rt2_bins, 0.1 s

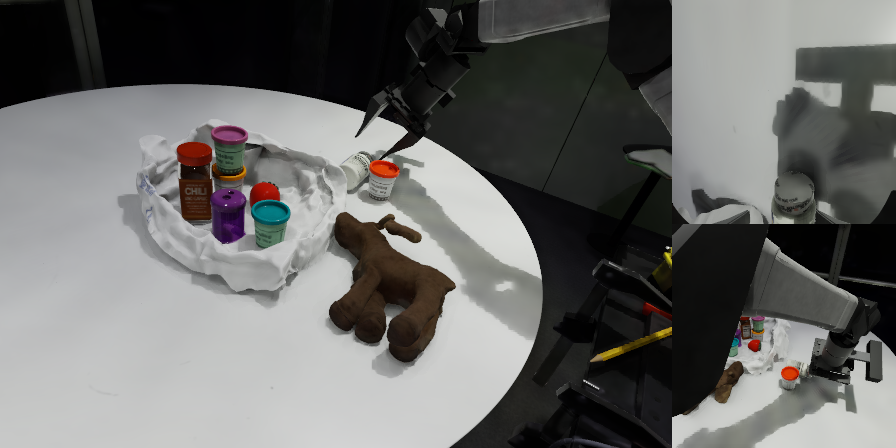R 549 -129 64, 49 11 -87, -85 -19 -50, 56. Camera 201 482 360, 45 -69 -56, -78 -61 14

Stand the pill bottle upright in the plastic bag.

0 129 130 125 128 128 128 56
